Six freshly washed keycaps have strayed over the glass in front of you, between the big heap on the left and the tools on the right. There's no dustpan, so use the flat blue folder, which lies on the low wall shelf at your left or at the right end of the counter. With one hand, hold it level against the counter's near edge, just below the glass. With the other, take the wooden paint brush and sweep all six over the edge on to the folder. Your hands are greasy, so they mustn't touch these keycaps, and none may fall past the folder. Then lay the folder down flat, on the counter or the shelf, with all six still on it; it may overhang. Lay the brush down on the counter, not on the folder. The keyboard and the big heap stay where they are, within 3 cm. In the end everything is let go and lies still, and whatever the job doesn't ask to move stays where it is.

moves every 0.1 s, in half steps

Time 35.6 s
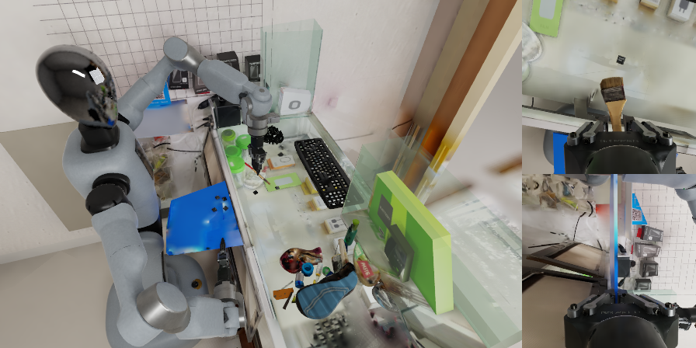C545 R461747411487500599500400500004e437667309 L494719469499599484552487416023e421618527

L604520523510508484490
L583524519508504488490
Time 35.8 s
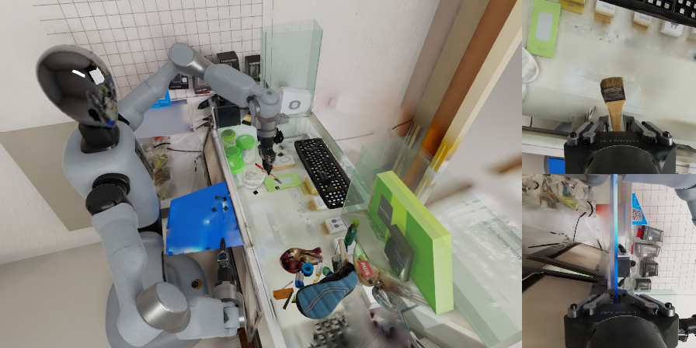C545 R461747411487500599500400500004e437667309 L507722472505599488548487413023e427622522

L551522515505502493490e527540496
L535514508503502495490e518534506
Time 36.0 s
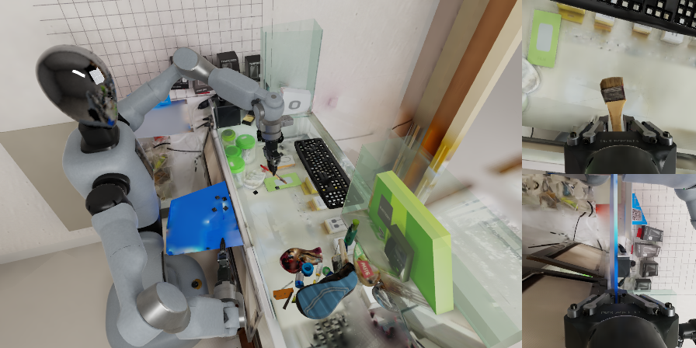C545 R461747411487500599500400500004e437667309 L510724473506599491547489412023e429625521

L516502500
L506498498
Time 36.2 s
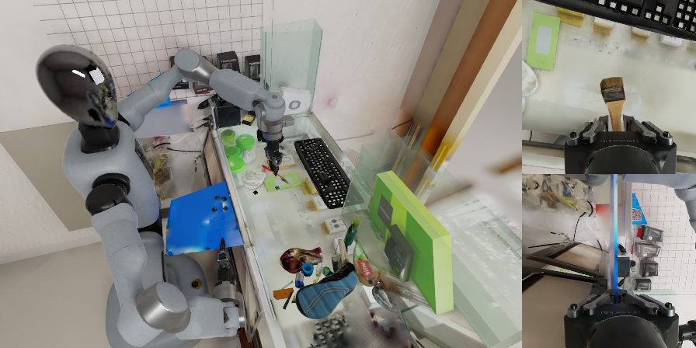C545 R461747411487500599500400500004e437667309 L512725474508599491547488412023e430627522

L502498496
hold
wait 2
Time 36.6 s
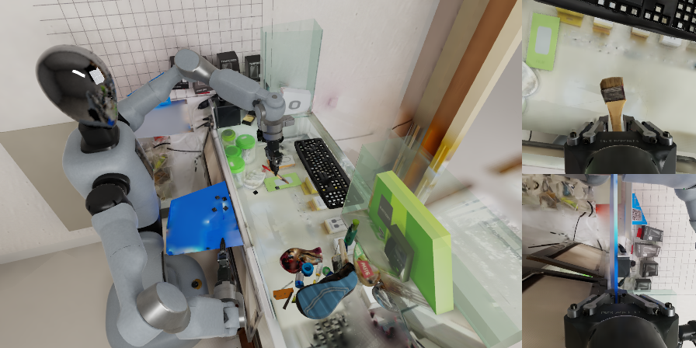C545 R461747411487500599500400500004e437667309 L513724474508599490547488412023e430627522

hold
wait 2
L500506500
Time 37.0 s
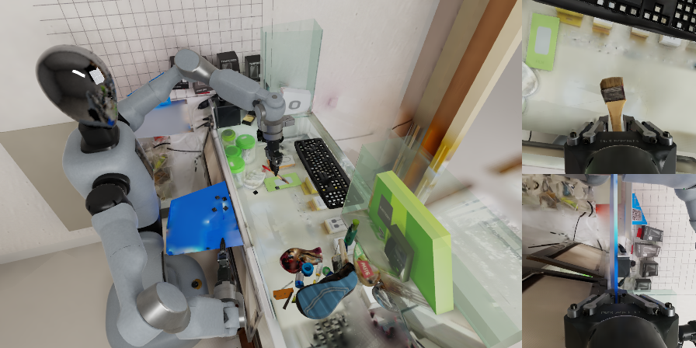C545 R461747411487500599500400500004e437667309 L513724474508599491547488412023e430627522

L500512500
L495522497
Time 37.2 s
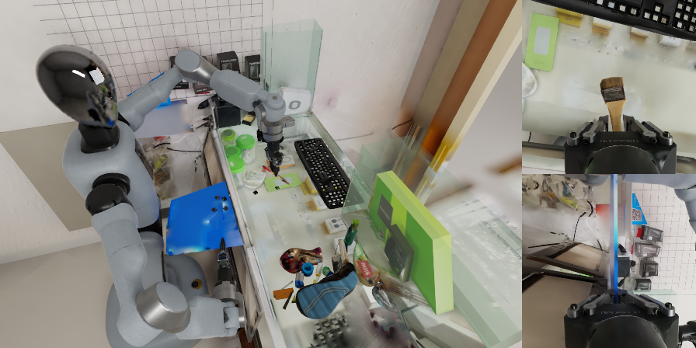C545 R461747411487500599500400500004e437667309 L513726473508599490546488412023e430628522

L491528495497500503490
L473518486497500505490
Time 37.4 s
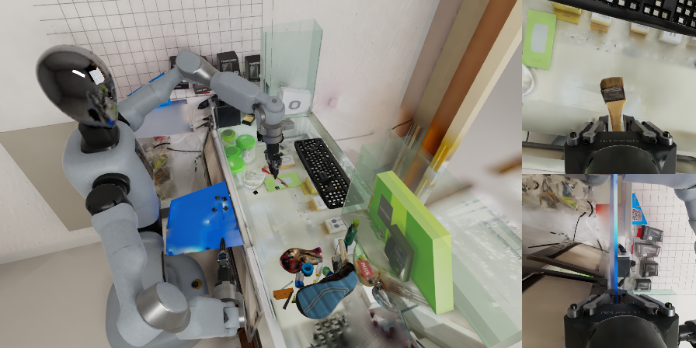C545 R461747411487500599500400500004e437667309 L511728472507599489546487412023e431629522

L463504481496500508490
L457496470494502508490e496502514
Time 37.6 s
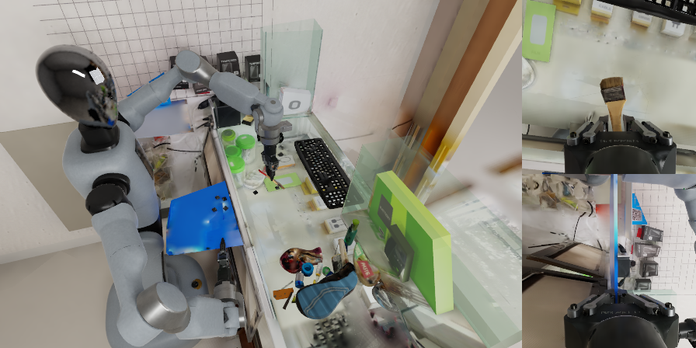C545 R461747411487500599500400500004e437667309 L507728470504599488546487412023e430629523

L459494469495502507490e494504515
L447496461493500511490
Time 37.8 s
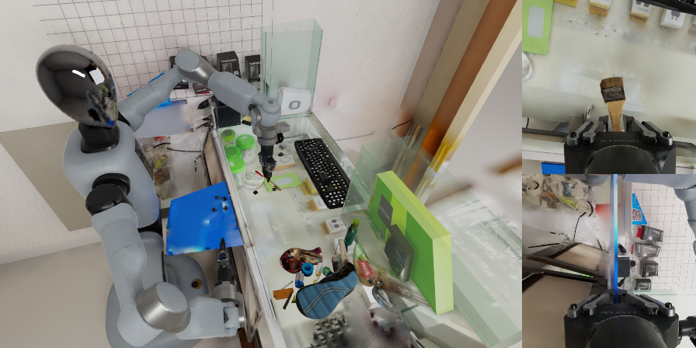C545 R461747411487500599500400500004e437667309 L503728466501599486546487412023e430629525

L435496450492500512490
L430494449492500512490
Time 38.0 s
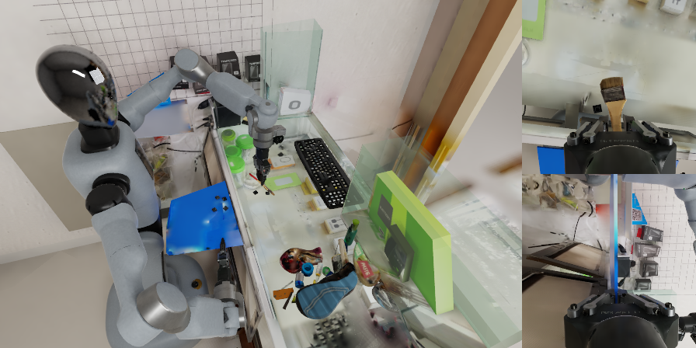C545 R461747411487500599500400500004e437667309 L496727461497598483547486413023e429628525

L424492446490502513490
L421494445490500513490
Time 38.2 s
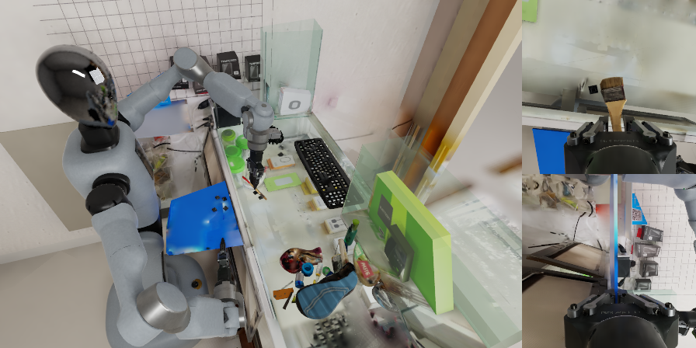C545 R461747411487500599500400500004e437667309 L489727455492598479548486413023e428628526

L423494447490500513490
L423494444490500513490
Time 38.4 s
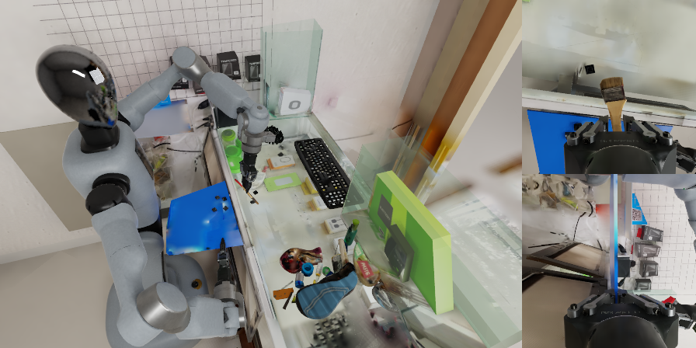C545 R461747411487500599500400500004e437667309 L481726449487596476548485414023e428627526

L426494444490498513490
L431494448492498512490
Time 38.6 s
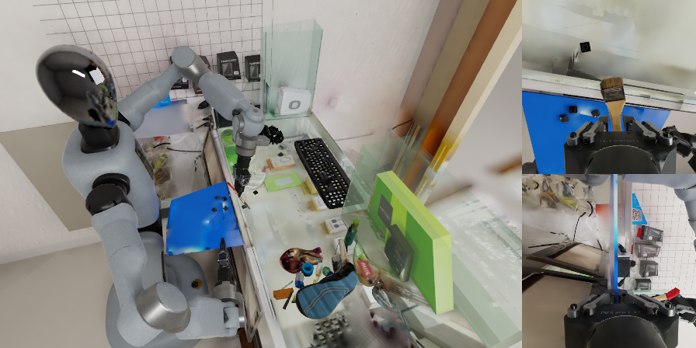C545 R461747411487500599500400500004e437667309 L474726444483595473550484415023e427627527

L436496454493498511490
L443496459493500511490
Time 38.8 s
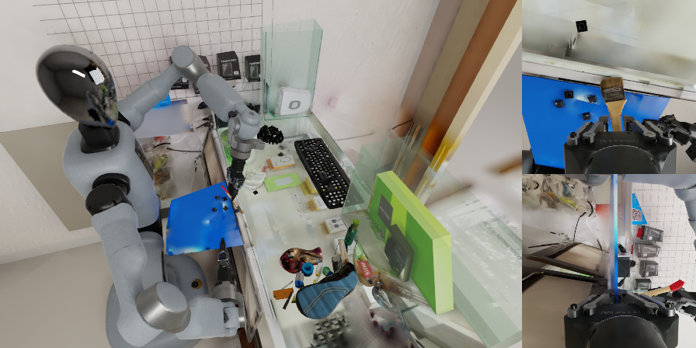C545 R461747411487500599500400500004e437667309 L467725439480593470551484415023e427627527

L448498462493500511490
L452498464492500509490
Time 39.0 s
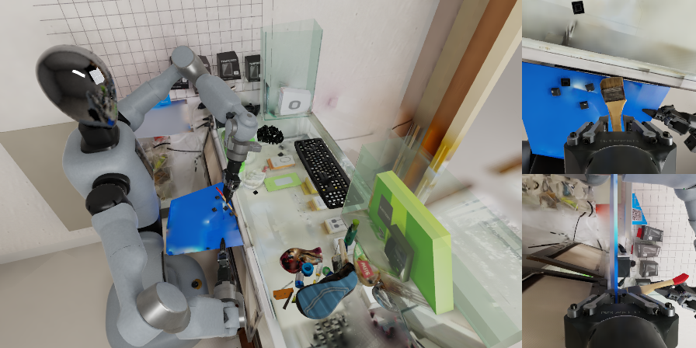C545 R461747411487500599500400500004e437667309 L463725435476592468552484416023e427627527

L450498464493500511490
L462472472497500505490
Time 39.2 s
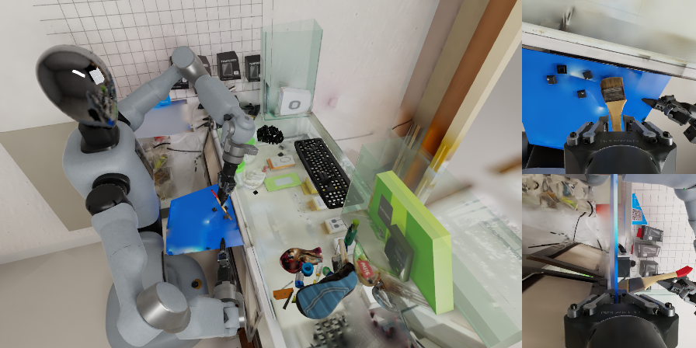C545 R461747411487500599500400500004e437667309 L458724432473590466552484416023e427627527

L473450480
L516458526507504489490
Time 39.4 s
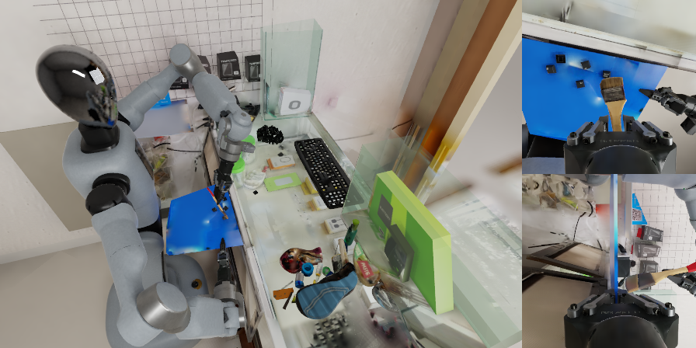C545 R461747411487500599500400500004e437667309 L457719431474591467551484415023e426624527

L556480571513506479490
L582492596517504473490
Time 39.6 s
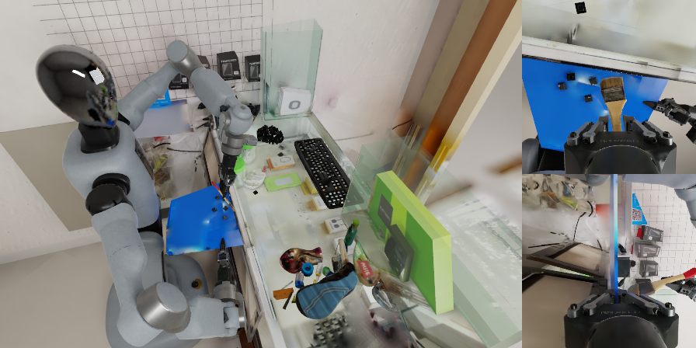C545 R461747411487500599500400500004e437667309 L464718440482595473547484413023e423622528

L587496602516506472490
L584504602517506473490
